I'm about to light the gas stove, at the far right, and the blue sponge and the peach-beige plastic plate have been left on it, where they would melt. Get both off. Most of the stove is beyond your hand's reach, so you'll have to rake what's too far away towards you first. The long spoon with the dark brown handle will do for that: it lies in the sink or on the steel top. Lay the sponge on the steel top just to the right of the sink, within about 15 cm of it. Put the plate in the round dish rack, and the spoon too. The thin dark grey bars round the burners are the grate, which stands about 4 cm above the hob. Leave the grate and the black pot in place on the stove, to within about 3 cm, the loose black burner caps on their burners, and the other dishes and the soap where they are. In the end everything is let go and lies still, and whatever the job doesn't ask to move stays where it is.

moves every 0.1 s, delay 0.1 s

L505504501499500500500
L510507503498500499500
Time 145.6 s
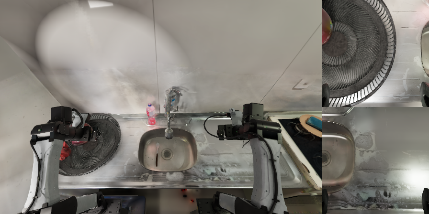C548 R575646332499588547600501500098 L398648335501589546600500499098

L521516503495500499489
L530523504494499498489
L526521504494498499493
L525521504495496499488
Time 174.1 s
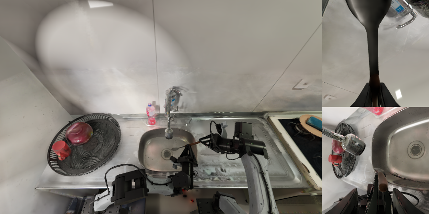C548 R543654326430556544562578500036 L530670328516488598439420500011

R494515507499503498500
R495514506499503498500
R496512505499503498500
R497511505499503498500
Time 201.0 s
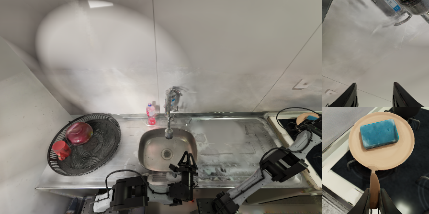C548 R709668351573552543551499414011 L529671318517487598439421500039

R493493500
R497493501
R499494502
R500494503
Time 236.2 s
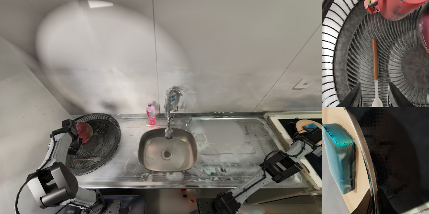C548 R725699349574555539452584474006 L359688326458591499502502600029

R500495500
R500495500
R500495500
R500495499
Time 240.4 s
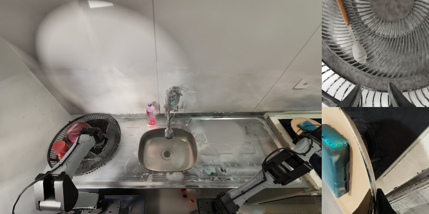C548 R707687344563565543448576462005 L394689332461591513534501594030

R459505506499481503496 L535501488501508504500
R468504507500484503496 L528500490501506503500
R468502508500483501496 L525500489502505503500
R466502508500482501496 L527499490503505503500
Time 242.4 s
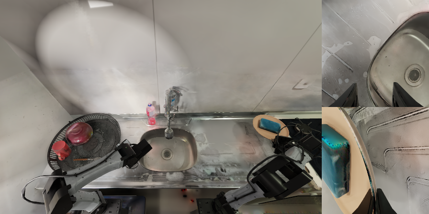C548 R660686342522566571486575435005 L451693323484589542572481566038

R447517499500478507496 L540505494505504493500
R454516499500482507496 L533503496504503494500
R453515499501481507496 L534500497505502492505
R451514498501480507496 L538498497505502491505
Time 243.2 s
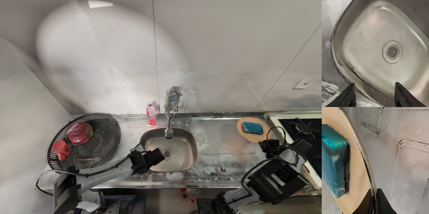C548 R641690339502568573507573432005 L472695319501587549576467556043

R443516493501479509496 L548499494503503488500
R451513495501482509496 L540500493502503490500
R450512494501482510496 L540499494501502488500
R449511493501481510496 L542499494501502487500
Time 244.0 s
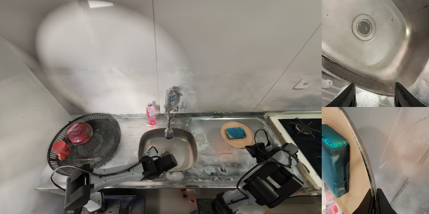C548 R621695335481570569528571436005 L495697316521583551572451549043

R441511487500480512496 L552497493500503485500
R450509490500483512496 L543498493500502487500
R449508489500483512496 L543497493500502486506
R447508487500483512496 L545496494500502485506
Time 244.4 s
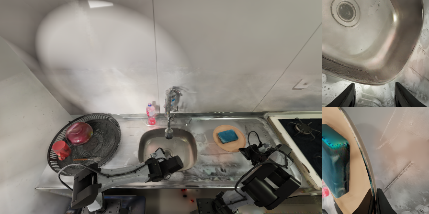C548 R612697332471571565538570440005 L506697314532580551568443547044

R440509484499481513496 L553495494500503483500
R449506486499485513496 L543496494500503486500
R448506485499485513496 L540495494500503486500
R446507483498484512496 L539494495500502486500
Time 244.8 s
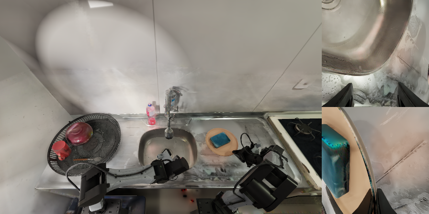C548 R602699329463572559548569446005 L518697313542576550562436545048

R442507481497483513496 L542494495500502486500
R451505484497486513496 L535495495500502488500
R458505484496489513496 L526495495499502490500
R461505484496490512496 L520494496499501492500
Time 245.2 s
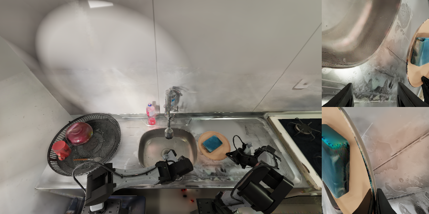C548 R591701326455572553556569454005 L526697313550571550557430543048

R461505483495491512496 L519495496499501493500
R463504484495492512496 L518497496499501494500
R467503485494493513496 L516498496499501495500
R470503486494494513496 L514499495499501495500
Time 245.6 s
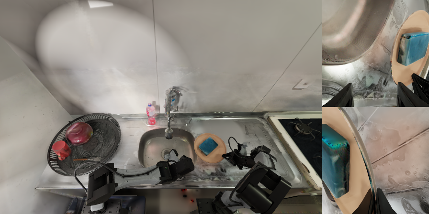C548 R586702324451572549560569460005 L529696313553569550554428543048

R471503485494495513496 L512498495500501496500
R471503485494495513496 L511498495500500496500
R470503485493495513496 L510499495499500497500
R471502486493496513496 L509499496499500497500
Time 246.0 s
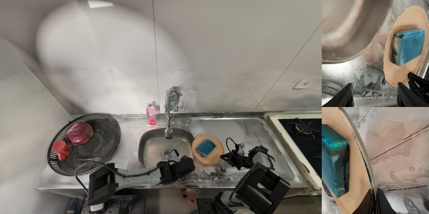C548 R583703323449572547563568462005 L530696313554568549554427543048

R474501486493497513496 L508499497
R477501487493498513496 L507500497
R479500488494499513496 L505499498
R479501488494499513496 L503499499
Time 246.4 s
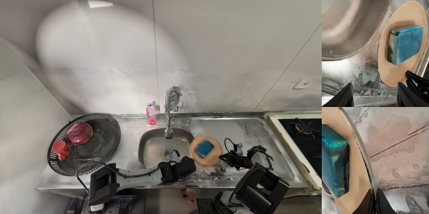C548 R581703323448573545564568464005 L532696312555568549552427543048

R479500488493499513496
R480500489494499513496
R481500490494500513496
R484500492495500511496
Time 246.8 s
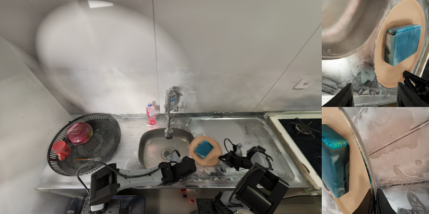C548 R580703322446572544563569463005 L533696312555567549552426543048

R488499494496500509496
R493498497498500506496
R496498499499501503496
hold
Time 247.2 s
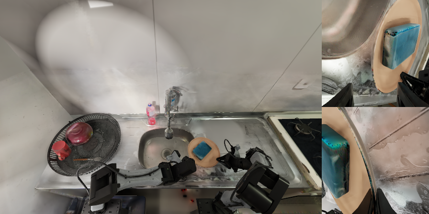C548 R576704320440569541557572460005 L533696312555567549552426543048

hold
hold
hold
L502504503500501500495
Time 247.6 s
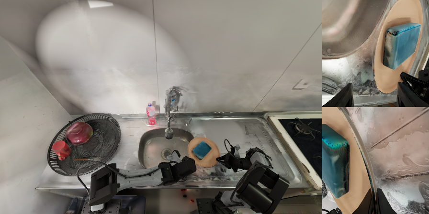C548 R576703320440569541556573460005 L533696312555567549552426543048

L504507506500501500495
L509513511500501500488
L511516512500502500491
L511515514501502500495
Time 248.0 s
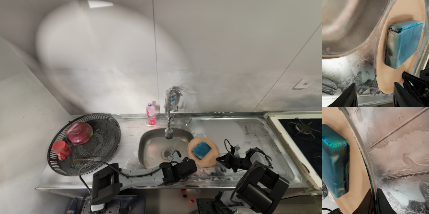C548 R576703320440569541555573459005 L535699312556568548552426543038

L506509512
L507505511
L507503509
L508504510
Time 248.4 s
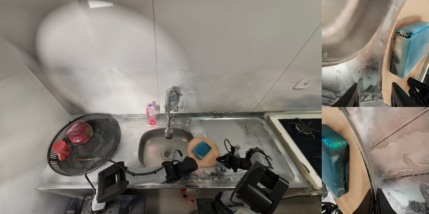C548 R576703320440569541556573460005 L537702314557568547552426543036

L506507510
L504507509
L504507509
L504506509
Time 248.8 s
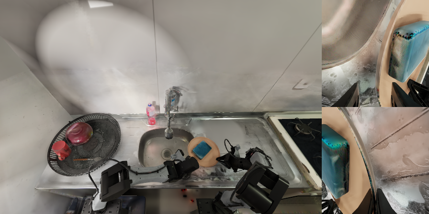C548 R576703320440569541556573460005 L539704316557567547552426543036

L503504509
L501503507
L499502506
L499502505
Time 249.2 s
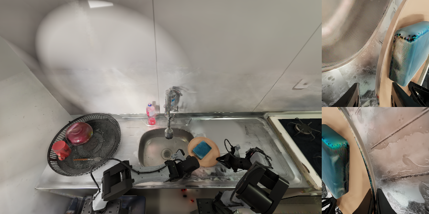C548 R576703320440569541556573460005 L540705317557567547552426543036

L499502505501500500464
L499502505501500501464
L499502505501500501485
L498504502
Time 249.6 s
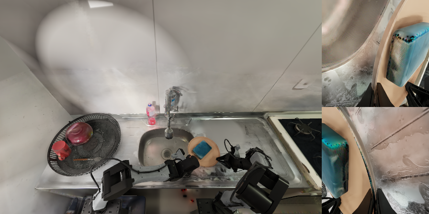C548 R576703320440569542556573461005 L541704317558566547551425543004

L497504501
L497504501
L497504501
L497503501
L497503501
L497503501
L497503501
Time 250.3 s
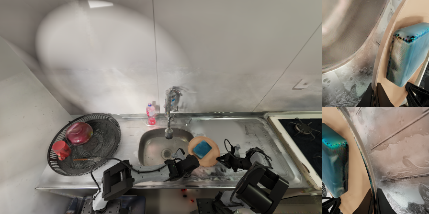C548 R576703320441569542556573461005 L541704318558566547551425542003

L498503500
L498504500
L498503500
L498503500
L498503500
L498503500
L498503500
L498503500
R500500499499500501530 L498503500
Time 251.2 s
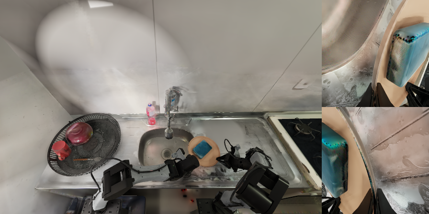C548 R576703320441569542556573461004 L541704318558566547551425542003

R500500499499500501530 L498503500
R502500501501500500521
R505501504503500498500 L506488501499498494497
R505501505503499498500 L509481502500498491497
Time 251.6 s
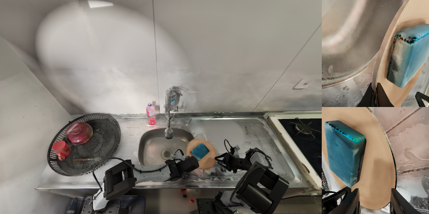C548 R575703319439569539554573458033 L538710317552572546559430541003

R505501505503499498500 L509481502500498491497
R504501505503499498500 L508482501500498491497
R504500504503500498500 L507483501500498493497
R505497501 L504486500500499495497
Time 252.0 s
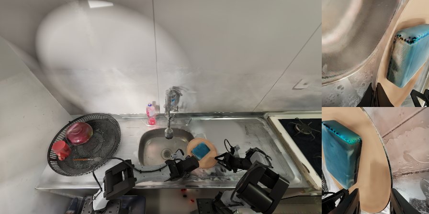C548 R575703319439569540555573459033 L539709318555570547556428542003

R506494498 L502488500500500497497
R512486495500500499500 L502490499
R516480491499500499500 L501492499
R518476492495501496506 L501496499
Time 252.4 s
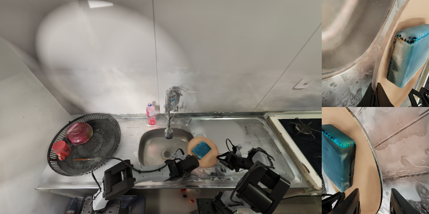C548 R579701320441569542557572462033 L540706318556568547553426542003

R516476492492501494506
R510476500488502490511 L500502499
R507476507485504486509 L500502499
R500475514483508483514 L500502499
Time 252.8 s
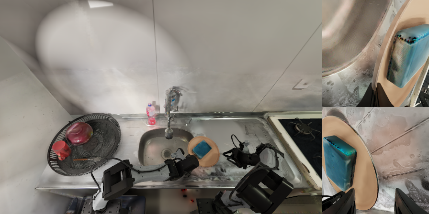C548 R586693322449576540564565459044 L540705318557567547552426542003

R495475518482511482510 L500502499
R489477518482516481516 L500502499
R485479518482519481511 L500502499
R479483514483521481517
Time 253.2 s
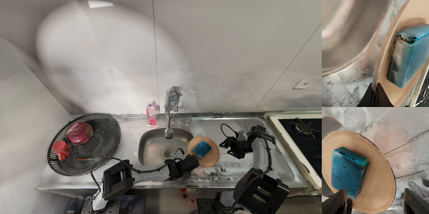C548 R582685330465589530574546450063 L540705318557567547552426542003

R476485511485523480512 L500502499
R484490505489521484507
R482494500490520484512
R482497497491519484511
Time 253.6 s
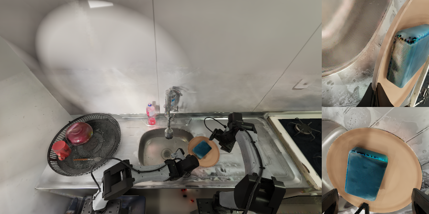C548 R570680335483596521574527438079 L540705318557567547552426542003

R479498498492517483506
R488499498495514487500
R495501497496514488508
R497501496496512489508
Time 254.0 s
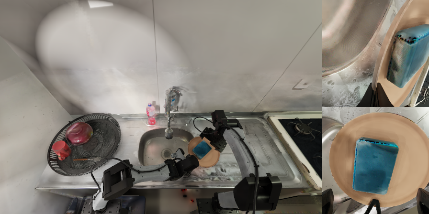C548 R561679335496599515571514431089 L540705318557567547553426542003

R494500497497509489505
R493500498498507490500
R497500498498507491500
R499500498499507491500
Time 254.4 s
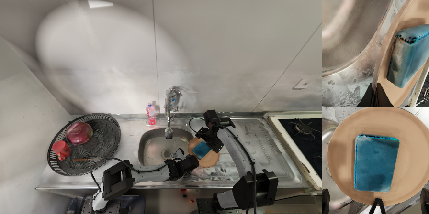C548 R557680334503599512569507427095 L540705318557568547553426542003

R500500498499506492500
R499500497499505492500
R499499498499505492500
R500499499500505493500
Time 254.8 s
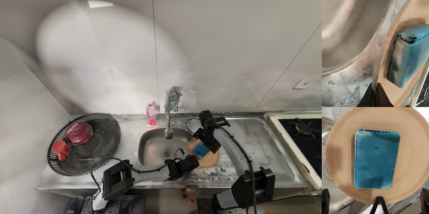C548 R554680333508599510567502426095 L540705318557568547553426542003

R503499499500504494500
R506499499500504494500
R506499499500503495500
R506499500501503495500
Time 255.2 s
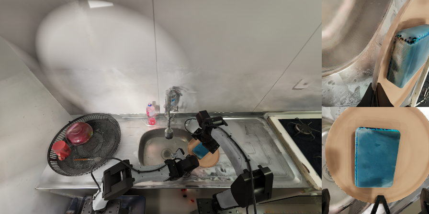C548 R553680333510599509566501425095 L540705318557568547553426542003

R505499500501503496500
R504499500501502496500
R503499500
R502499500
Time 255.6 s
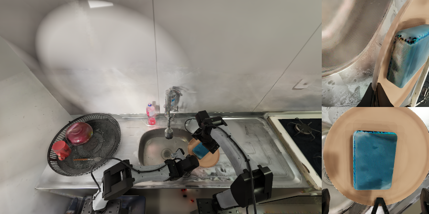C548 R554680333513599510565499424095 L540705318557568547553426542003

hold
hold
hold
hold
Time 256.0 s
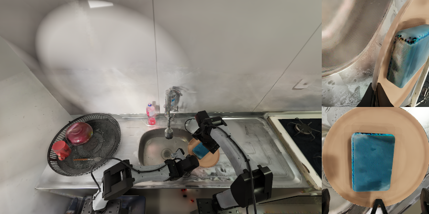C548 R554680333515598510564498423095 L540705318557568547553426542003

R500504500500500501500
R500508500501501502500
R500519501502502503500
R501529501503503504500
R500534502505503505500
R500530506507503506500
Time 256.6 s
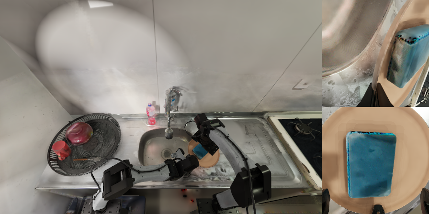C548 R555687332515598509564497423095 L540705318557568547553426542003

R499521508508503506500
R499517510508503505500
R499515509507502505500
R500514506505502504500
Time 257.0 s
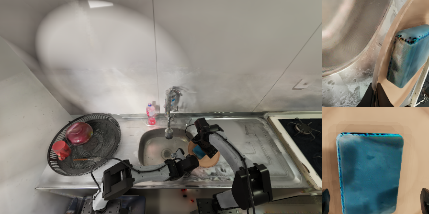C548 R555694333513598512562501422095 L540705318557568547553426542003

R500511505504502504500
R500510504503501504500
R500510503502501503500
R500512501501501503500
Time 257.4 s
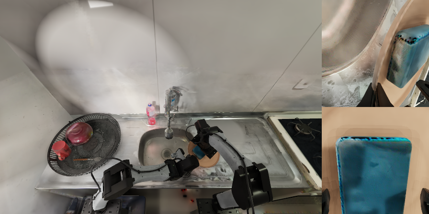C548 R555697334513598514562503421095 L540705318557568547553426542003

R500511500501501503500
R500511500
R501511500
R501509500
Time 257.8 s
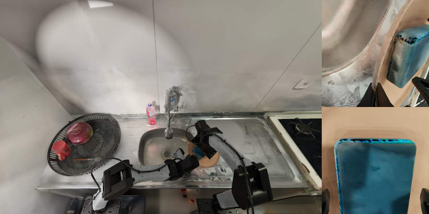C548 R555699335512598515561505421095 L540705318557568547553426542003

R501509499
R500508498499500502461
R500508497499500502461
R500508497499500502478
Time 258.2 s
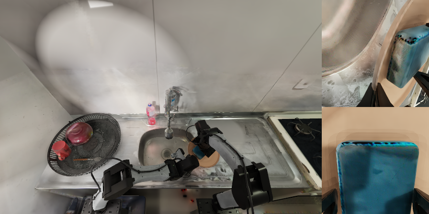C548 R555699336512598516561506421068 L540706318557568547553427542003

R500508496
R501506496 L501498502
R501504497 L501497502
R501502498 L502497502
